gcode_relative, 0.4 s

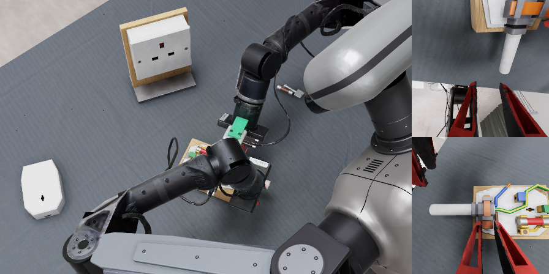R 316 49 88, -25 52 -82, 91 41 -2, 14. L 212 82 107, -11 -33 -94, 38 -89 27, 30. Camera -28 461 1132, 36 -33 -87, -68 -73 0

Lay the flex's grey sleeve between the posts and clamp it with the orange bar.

T1 G91 G1 X1.0 Y-1.5 Z-1.3 A-0.8 B0.0 C-0.3 S27.3
T2 G91 G1 X3.8 Y3.3 Z-1.6 A0.2 B-0.4 C0.0 S0.0
